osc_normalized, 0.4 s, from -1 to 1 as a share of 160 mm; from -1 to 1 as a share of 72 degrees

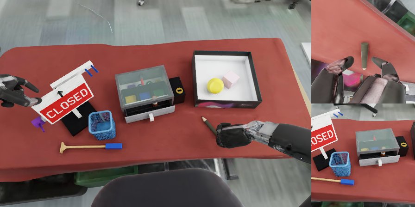R 302 -289 30, 47 17 -86, -42 91 -5, 36, tips 19 7 142, 21 69 146, 4 36 88, -12 31 84, -31 31 83. L 437 285 266, 14 -64 -75, 92 37 -14, 28, tips 14 18 140, 13 70 146, 15 37 84, 30 31 80, 47 27 75. Camera 98 -6 766, 46 -7 -89, -16 -99 -1

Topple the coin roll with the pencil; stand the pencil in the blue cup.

[-0.017, 0.002, -0.131, 0.001, 0.004, 0.006, 0.32, 0.000, 0.000, 0.000, 0.000, 0.000, 0.000, 0.000, 0.000, 0.000, 0.000, 0.000, 0.000, 0.000, 0.000, 0.000, -0.001, 0.001, -0.003, 0.000, 0.000, 0.000, 0.33, 0.000, 0.000, 0.000, 0.000, 0.000, 0.000, 0.000, 0.000, 0.000, 0.000, 0.000, 0.000, 0.000, 0.000, 0.000]
